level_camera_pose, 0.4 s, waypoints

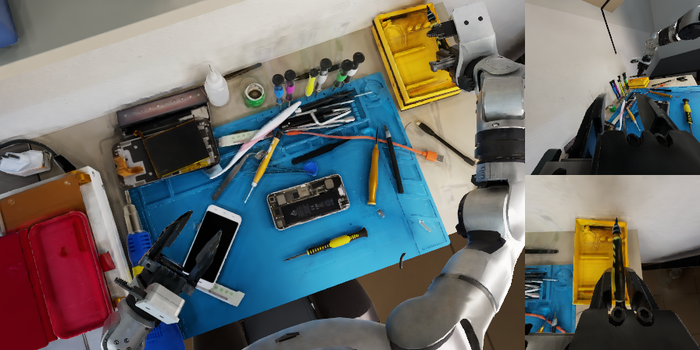R 284 800 331, -14 80 58, 96 -5 29, 17. L -78 699 53, 60 -15 78, 77 36 -52, 41. Camera 867, 0 99 17, 100 0 0
R571700333486580558596495529017 L480675263560485578577536448041

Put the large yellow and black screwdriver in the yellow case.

R571699334486579559595495529002 L482676262560485578577535447040
